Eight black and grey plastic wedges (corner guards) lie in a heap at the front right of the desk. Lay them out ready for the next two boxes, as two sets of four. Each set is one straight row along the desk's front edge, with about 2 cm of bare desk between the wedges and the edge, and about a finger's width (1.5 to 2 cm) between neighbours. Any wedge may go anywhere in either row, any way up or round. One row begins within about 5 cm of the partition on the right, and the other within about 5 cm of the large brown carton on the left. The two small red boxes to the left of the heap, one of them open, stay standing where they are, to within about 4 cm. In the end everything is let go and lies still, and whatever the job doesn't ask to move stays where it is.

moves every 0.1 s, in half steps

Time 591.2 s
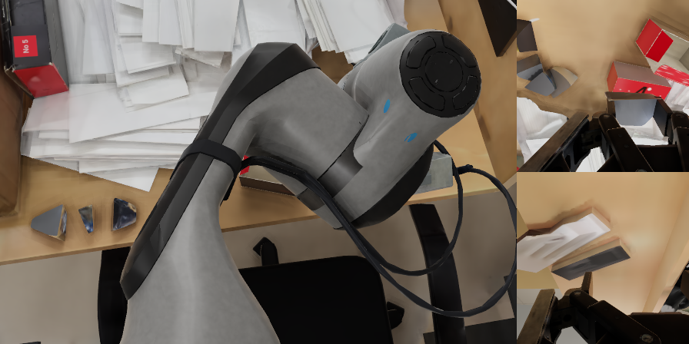C571 R610617354494586550401501485088e617579202 L514681325485595526403491477042e450586219

L412502454476508494490
L408506451475508492490
L396510450472510493490
L416510454476508494490
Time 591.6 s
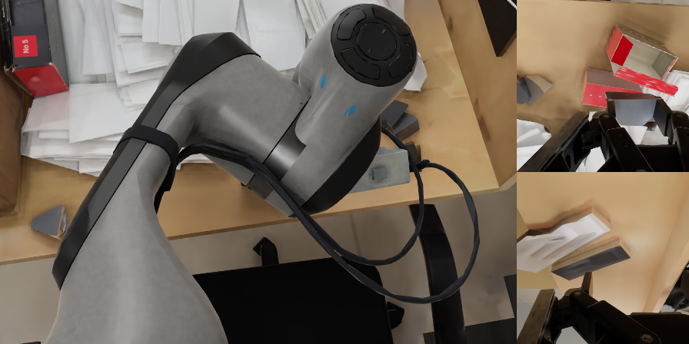C571 R610617354494586550401501485088e617579202 L502679322486598517403490479042e444579219

L414512452475508492490
L412512450475508492490
L401514446473510491490
L418514450476510494490
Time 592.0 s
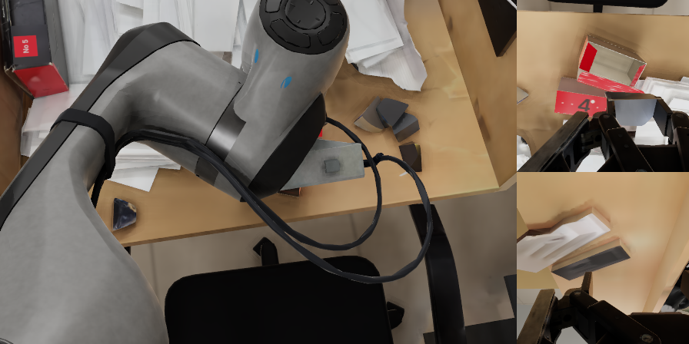C571 R610617354494586550401501485088e617579202 L491679320488599508402490481042e438572220

L414518448474510494490e443454503
L411520445474510494490e441454507
L399520442472510493490
L419520446474508494490
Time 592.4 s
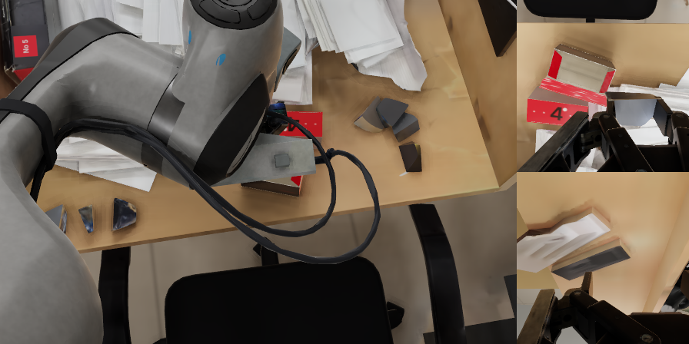C571 R610617354494586550401501485088e617579202 L479679318490600501402491484042e432567221

L423538443474510494490
L425554443472510493490
L417568442472510495490
L436556452478508496490
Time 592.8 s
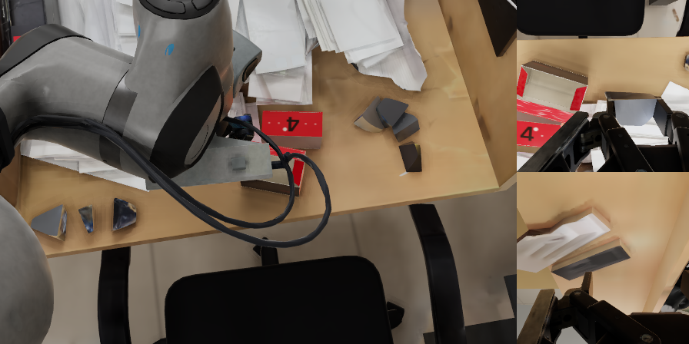C571 R610617354494586550401501485088e617579202 L469684314491599491401490487042e428564224

L438564458480508494490
L442572458481508492490
L436584458479508492490
L447572461483508492490
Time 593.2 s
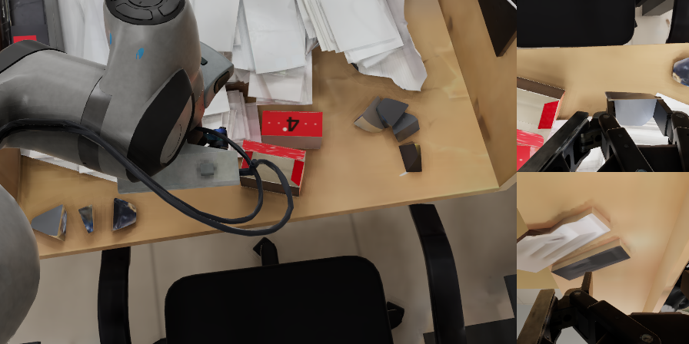C571 R610617354494586550401501485088e617579202 L461692312492598485401490489042e427563228

L450574459483508492490
L456570458483508490490
L458572456483506490490
L462562460485506493490
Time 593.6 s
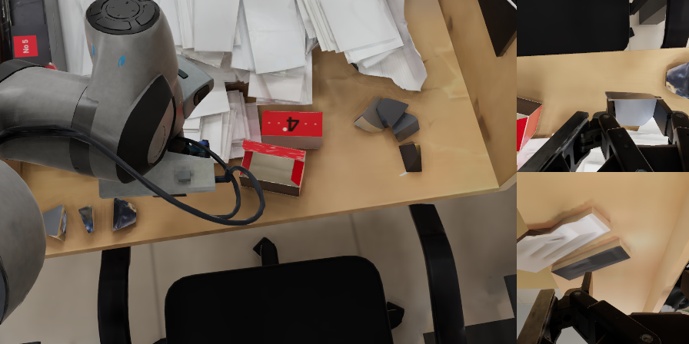C571 R610617354494586550401501485088e617579202 L455700310493598479401491490042e428563233

L469556463489506493490
L479550464492506495490
L485542466494506495490
L487540467496506498490
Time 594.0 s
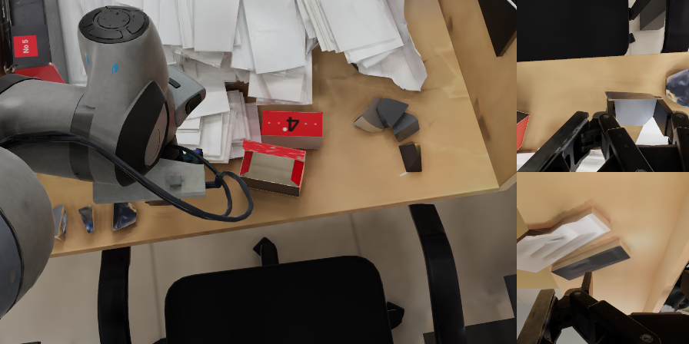C571 R610617354494586550401501485088e617579202 L453705308495597476401493491042e429564236

L487538469496506498490
L485538472496504498490
L482534474
L480536478e523516492
